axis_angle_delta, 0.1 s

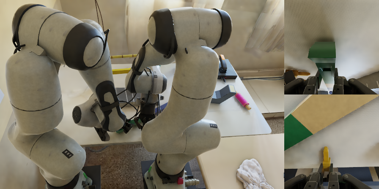R 213 -147 20, -59 9 -80, -12 -99 -3, 14. L 284 -75 23, 32 -64 -70, 89 45 0, 27. Camera -317 -1 922, 66 -13 -74, -12 -99 7

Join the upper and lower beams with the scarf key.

right position: -0.1 0.0 0.5; rotation: -0.41 0.12 0.90 0.5; gripper: 0.1
left position: 0.0 0.0 0.0; gripper: 0.0
